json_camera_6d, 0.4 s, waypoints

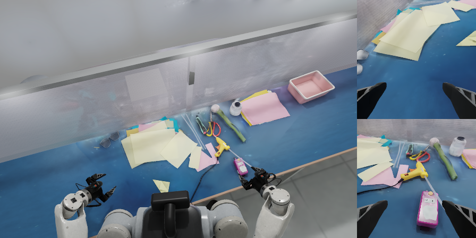R 366 290 1180, -35 -34 87, 89 -40 21, 82. L -375 338 1171, 42 -17 89, 68 70 -19, 82. Camera 1306, -1 -53 -85
{"right": {"position": [0.366, 0.290, 1.180], "rotation": [-0.283, -0.851, -0.442, 0.891, -0.404, 0.206], "gripper": 0.082}, "left": {"position": [-0.375, 0.338, 1.171], "rotation": [0.597, -0.690, -0.410, 0.684, 0.704, -0.191], "gripper": 0.082}}

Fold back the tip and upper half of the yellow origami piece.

{"right": {"position": [0.366, 0.290, 1.180], "rotation": [-0.283, -0.851, -0.442, 0.891, -0.404, 0.206], "gripper": 0.082}, "left": {"position": [-0.310, 0.336, 1.188], "rotation": [0.842, -0.344, -0.415, 0.275, 0.936, -0.218], "gripper": 0.082}}
